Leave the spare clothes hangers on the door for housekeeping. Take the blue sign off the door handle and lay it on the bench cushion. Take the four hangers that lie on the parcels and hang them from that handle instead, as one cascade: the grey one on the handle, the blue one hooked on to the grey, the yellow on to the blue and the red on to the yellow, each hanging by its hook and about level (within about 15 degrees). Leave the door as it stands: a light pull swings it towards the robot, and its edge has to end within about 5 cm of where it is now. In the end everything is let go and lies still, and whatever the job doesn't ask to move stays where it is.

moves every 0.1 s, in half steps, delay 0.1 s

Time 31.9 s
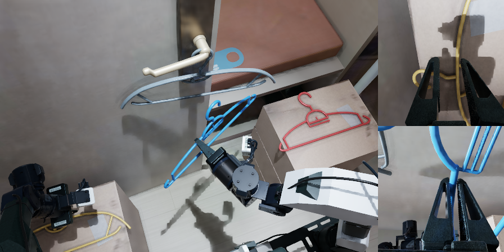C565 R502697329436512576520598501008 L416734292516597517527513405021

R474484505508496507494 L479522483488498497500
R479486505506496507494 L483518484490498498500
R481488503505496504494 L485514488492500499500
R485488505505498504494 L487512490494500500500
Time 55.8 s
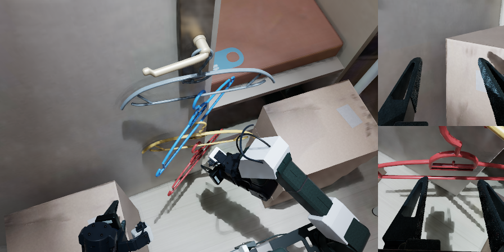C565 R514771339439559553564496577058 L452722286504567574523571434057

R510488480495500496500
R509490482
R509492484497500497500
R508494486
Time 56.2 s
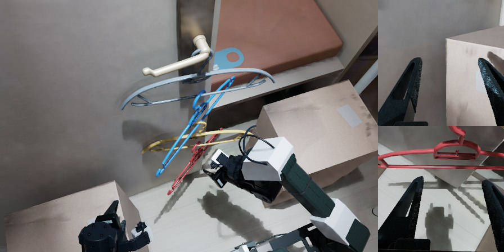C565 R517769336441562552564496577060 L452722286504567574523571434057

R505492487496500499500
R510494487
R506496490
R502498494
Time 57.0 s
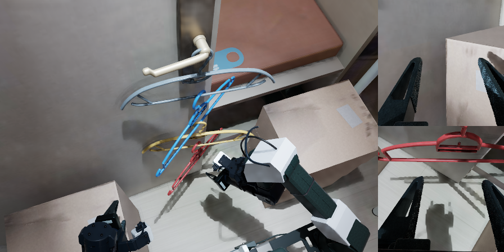C565 R518768334442564551564497577060 L452722286504567574523571434057

hold
hold
hold
hold
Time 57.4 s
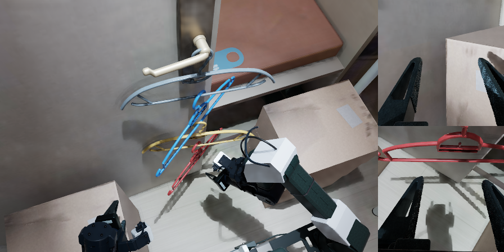C565 R518768334442564551564497577060 L452722286504567574523571434057

hold
hold
hold
hold
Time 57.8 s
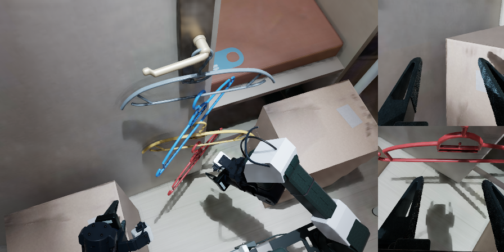C565 R518768334442564551564497577060 L452722286504567574523571434057

hold
hold
hold
hold
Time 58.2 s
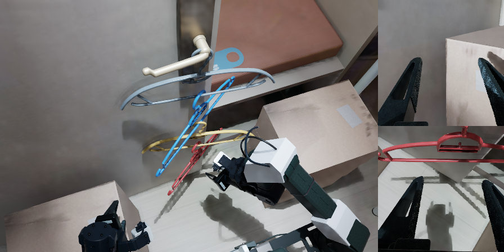C565 R518768334442564551564497577060 L452722286504567574523571434057

done
